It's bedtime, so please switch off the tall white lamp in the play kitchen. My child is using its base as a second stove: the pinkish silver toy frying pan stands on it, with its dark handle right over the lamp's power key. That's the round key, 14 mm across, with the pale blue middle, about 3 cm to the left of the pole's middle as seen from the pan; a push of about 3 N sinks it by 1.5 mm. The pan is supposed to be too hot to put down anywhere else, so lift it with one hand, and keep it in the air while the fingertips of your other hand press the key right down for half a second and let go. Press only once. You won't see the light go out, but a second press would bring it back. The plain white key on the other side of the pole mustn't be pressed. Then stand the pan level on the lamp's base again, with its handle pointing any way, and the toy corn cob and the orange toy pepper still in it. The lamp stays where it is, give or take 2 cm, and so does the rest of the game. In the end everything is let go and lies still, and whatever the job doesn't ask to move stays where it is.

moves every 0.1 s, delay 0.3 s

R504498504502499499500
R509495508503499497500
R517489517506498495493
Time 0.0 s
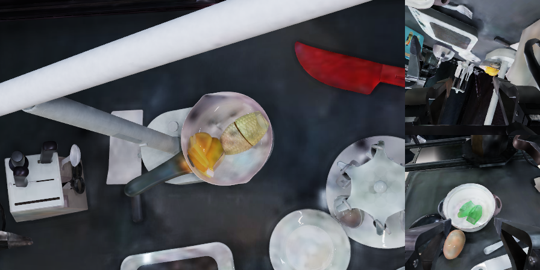C571 R408656197422562502491492401062 L403648234588545518465533588063

R523480525508497494493
R531477533510495491490 L502501502500498500500
R536481539511495489493 L506502504501495501500
R538487542510494487490 L510505506501491501490
R537490544510493487493 L514503508500487501490
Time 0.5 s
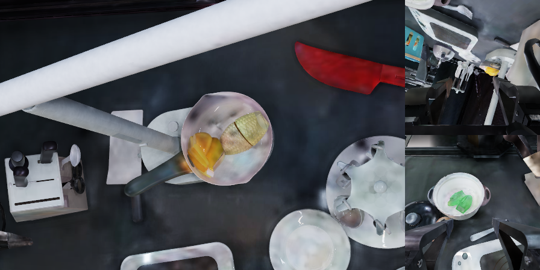C571 R416656205429570506497505400054 L403649234587545519464532588063

R538494545508492486490 L518503512501482501485
R538496545508491486493 L520505515502480501489
R539497546507490487490 L521506516502479502485
R539498547507490487493 L522506516503479502490
R539497547507490487495 L522506515503479502485
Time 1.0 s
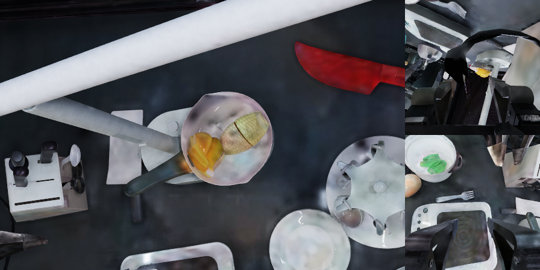C571 R434655225446583511513521403038 L408653237580548535448527581045

R539497546507490487500 L522506514503479502489
R537498542506490487500 L522505514503480502485
R535499540506491488500 L521506514503480502490
R529502533505491489500 L520504513503481501488
R524503528505492490500 L518504512503482501492
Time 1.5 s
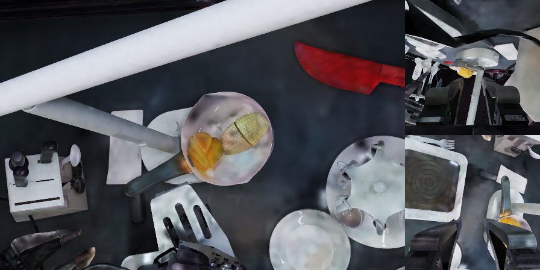C571 R451656247464592514535527410031 L416658244562549561424520562022

R516505521504493492500 L516503510502485501493
R511508515503493493500 L514501508502487501500
R506510509501494494500 L511499507501490500500
R502510506501495495500 L509497507501492499500
R499507504501496497500 L506496507500494499496
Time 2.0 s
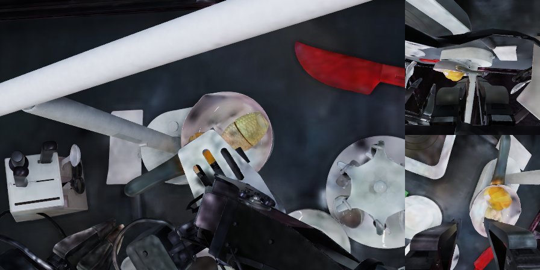C571 R462658259476596517550527418031 L423662248543548576410514542005

R497504503501497499500 L505494506500495498500
R496500502 L502493506500496498500
R496498502 L502492504
R496498501 L502492504
R497498500 L501493504
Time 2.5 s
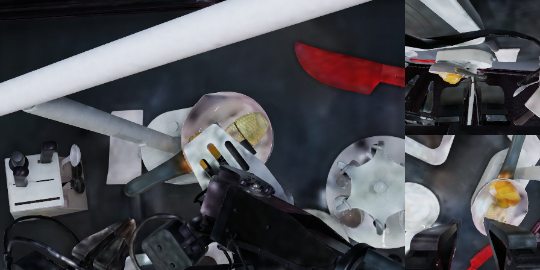C571 R463662260480597517555525421031 L426663249537548580407513536000

R496497501 L502493504
R497498500 L502493504
R496497501 L502493504
R496498501 L501492504
R496498501 L501493504
R496498500 L501492505
R496498501 L501492504
R496498500 L501492505
R496498500 L502492503
R496498500 L502493502
R496498500 L502493502
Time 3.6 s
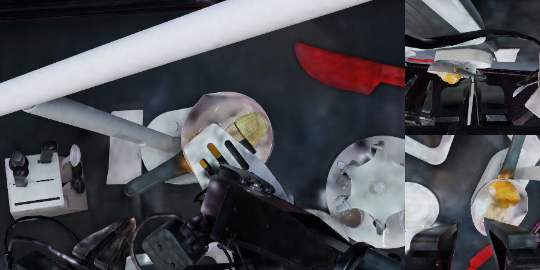C571 R463662260480597517556525421031 L425663250536548580407512535000

R496498500 L501493502
R496498500 L502493502
R496498500 L502493502
R497498500 L502493502
R497498500 L502493502
R496498500 L502493502
R496498500 L502493502
R496498500 L501493502
R496497501 L502493502
R496498500 L502493502
R495502501 L502493502
R494508502 L502493502
R493513504 L501493502
R493518505 L502493502
R493517505 L502493502
R494514504 L502493502
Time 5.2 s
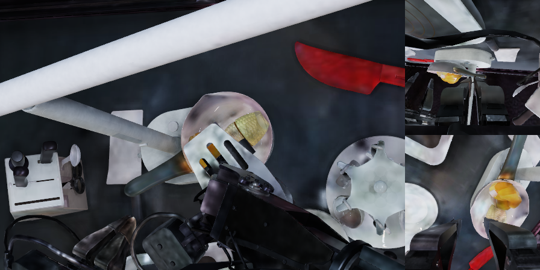C571 R462664261480596517556526421031 L425663250536548580407513535000

R496509503 L502493502
R497506502 L502493502
R497502501500500500469 L501494502
R497500501500500500469 L501495501
R498499500500500500482 L501497500
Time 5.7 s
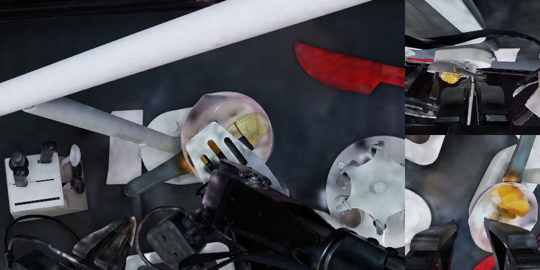C571 R461670262480596517556526421031 L426663250536547580407513535000

R497499500 L500497500
R497499500 L501498500
R497499500 L501497500
R497493499 L501497500
R498488499 L501498500
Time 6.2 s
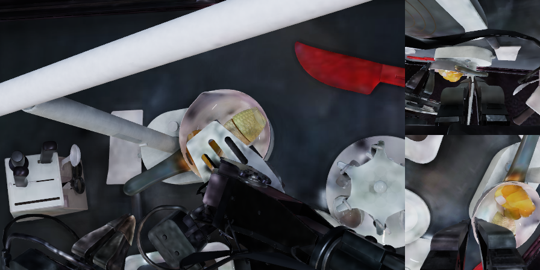C571 R461671263480597517556526421003 L426662250537547580407514534000

R499479497 L500498500
R499469496 L501498500
R500459494501502503497 L503499503500498500500
R502454492501504505498 L505501506500495500500
R504456491501505505498 L508505513500490501500
R505460490502506505498 L510509517501487502500
R504469490502505504498 L512512520500483502500
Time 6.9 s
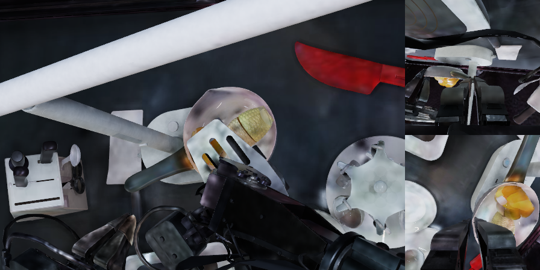C571 R464662262482597518553525419002 L427661251535547581406514532000

R504477490501503503498 L513513522500481502500
R502487493 L512512520500483502500
R501492495 L509510517500486501500
R499494495 L507508511500490501500
R498495495 L506505508500492501500
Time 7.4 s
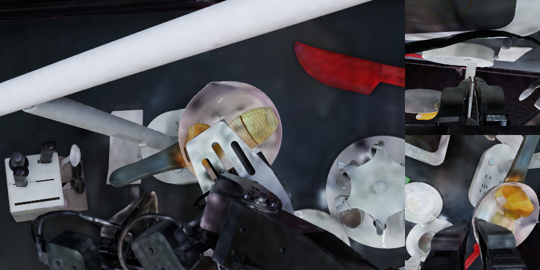C571 R467651259479596521546528416002 L432665259514547587401512509000

R499495496 L504504505500495501500
R498495496 L503503504500496500500
R499495496 L502502502
R498496495
R498495496
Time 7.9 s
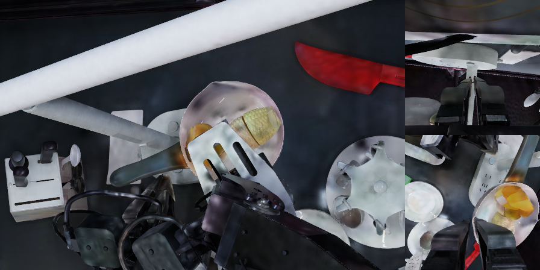C571 R467650259479596521546528416002 L434667263503547588401511498000

R498495496
R498495496
R498495496
R498495496
R498496496
R498497496
R499497497
R498496497
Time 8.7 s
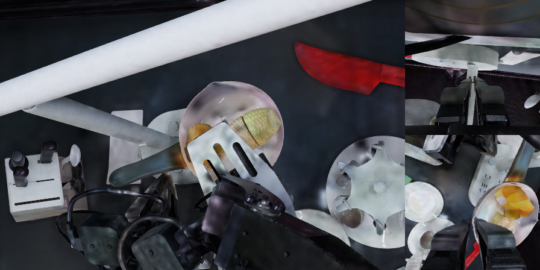C571 R467650259479595521546529416002 L435667263503547588401511497000

R499498498
R499498497
R499498498
R498498498
R498498498
R499498498
R499498498
R499498498
R499498499
R499498498
R499499498
R499498498
R499499498
R499498499
R499498498 L500501503
R499498498 L500504504
R499498498 L500504505
R499498498 L501504507
R499498498 L502503507
R499499498 L501503506
L502503506
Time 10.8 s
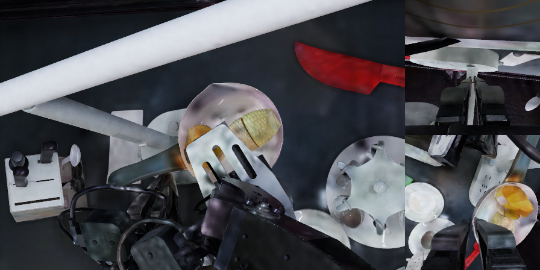C571 R467650259479595521546529416002 L435669264502547588401511497000

L503504506
L502504505
L502504504
L502506503
L502505503
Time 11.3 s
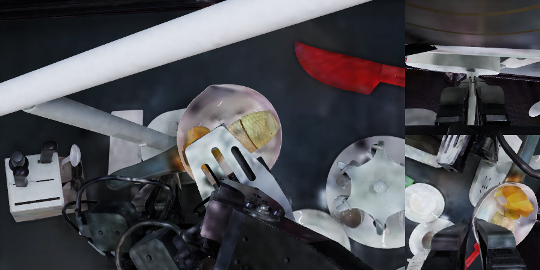C571 R467649258478595521546529416002 L435671266502547588401510497000

L501504501
L501505501
L501505502
L501506501
L501506501
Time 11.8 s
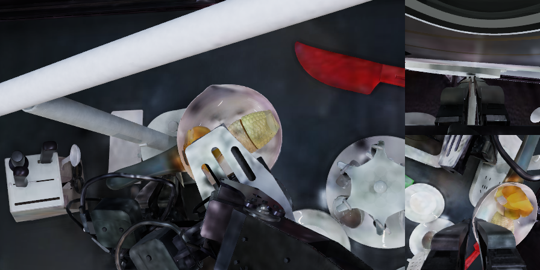C571 R467649258478595521546529416002 L435672267502546589401510497000

L500507500
L500508500
L499508500
L500508500
L500509500
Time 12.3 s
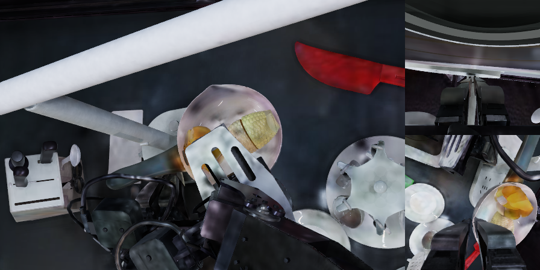C571 R467649258478595521546529416002 L435672267503545589401511497000

L500509500
L500500500500500500500
L500500500
hold
hold
L500495500
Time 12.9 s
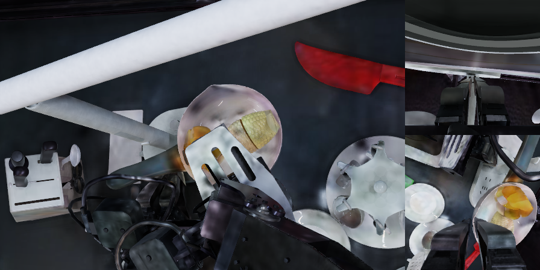C571 R467649258478595521546529416002 L435672267503545589401511498000

L501489498
L496482491499503499500
L493476483499507497500
R499503502500498500498 L487474471499513497500
R498507502 L484477461499517497500
R497517505500494500498 L481479457499518497500
R497527506500492499498 L479480458499519497500
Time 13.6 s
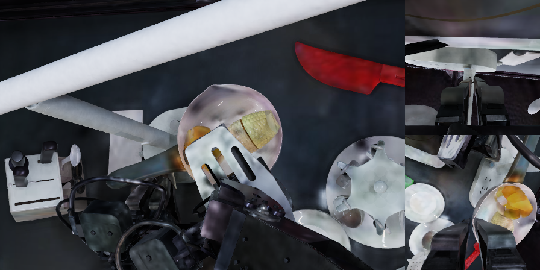C571 R466649258478595521547529416002 L432667264508546588401510504000

R496535509499490498498 L481483463499517498531
R496539511499490498498 L483485469499514498531
R498537509499493499498 L487490477500510499522
R500533506499497499498 L490492483500508499505
R501528503 L494495490500505499500
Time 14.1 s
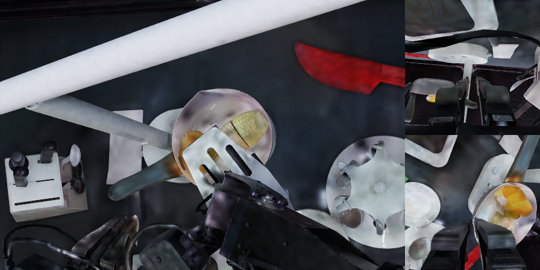C571 R464658260475595518558530424002 L425660248531547583405513528026

R502524503 L497497495500503499500
R503519503 L498499498
R503516503 L498499497
R504513503 L498499497
R504511502 L499499497
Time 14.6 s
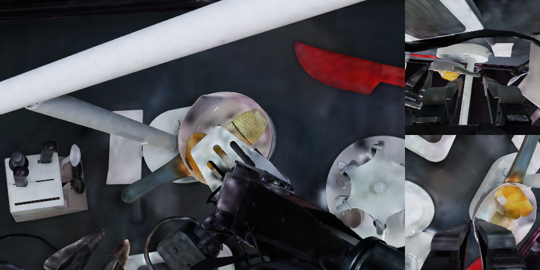C571 R463668261474595517560530426002 L423658244536547580407513534031

R504509502500500499529 L499499498
R504508502500500499529 L499499498
R503506502500500499521 L499499498
R504507502 L499499498
R505506501 L499499498
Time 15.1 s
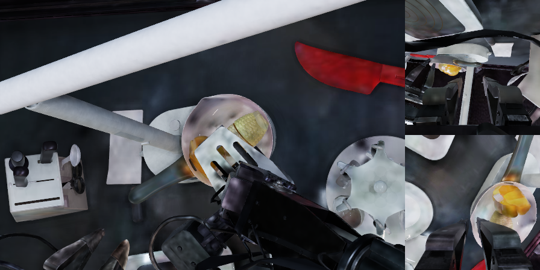C571 R462670261473595517560530426026 L423658244536547580407513534031

R505506501 L499499498
R504506501 L498500498
R505498500 L499499498
R507492499 L499500498
R507477497 L499499498
R507466495 L499499498
R503460493 L499499498
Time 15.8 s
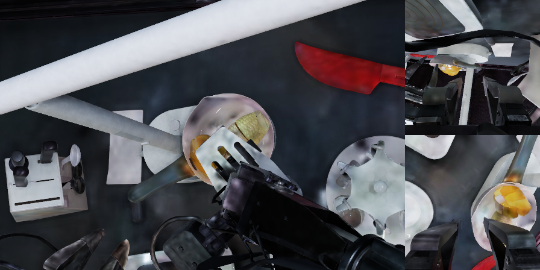C571 R463669261475595517560529426030 L423658244536547580407513534031

R497456492 L499499498
R495464492 L499499498
R494471492 L499499498
R495483496 L499499498
R496491498
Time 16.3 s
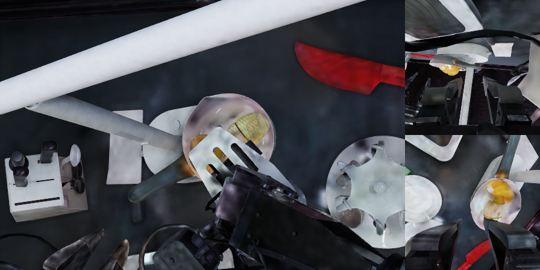C571 R465654259476595517561529426030 L423658244536547580407514534031

R497495499 L499500498
R497495500 L500500498
R497496500 L499500498
R496496500 L500500498
R497497499 L500500498
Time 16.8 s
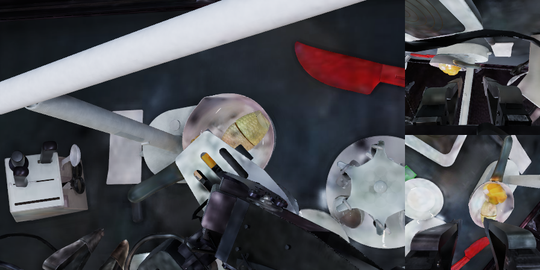C571 R465651258476596517561529426030 L422658244536547580407514534031

R498498499 L499500498
R498498500 L500500498
R498498500 L500500498
R498498500 L499500498
R498498499 L499500498
R498498500 L499500498
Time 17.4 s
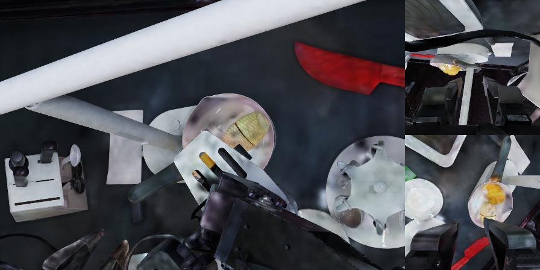C571 R465650258476595517561529426030 L422658244536547580407514534031

R499498500 L499500498
R498498500 L500500498
R498498500 L500500498
R498498500
R499498500
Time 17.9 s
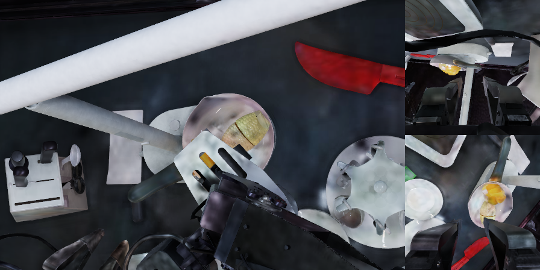C571 R465650258476595517561529426030 L423658244537547580407514534031

R498498500
R498498500
R498498500
R498498500
R498498500
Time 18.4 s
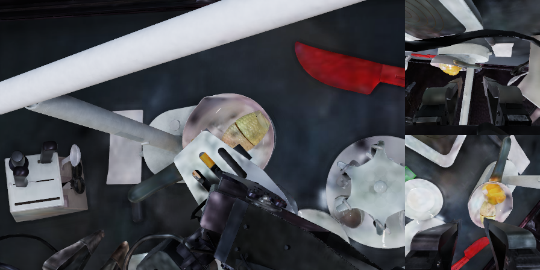C571 R465650258476595517561529426030 L423658244537547580407514534031

R498498500
R498498499
R498498500
R498498499
R498498499
R498498500
R498498499
R498498499
R498498500
R498498500
R498498500
R498498500
done
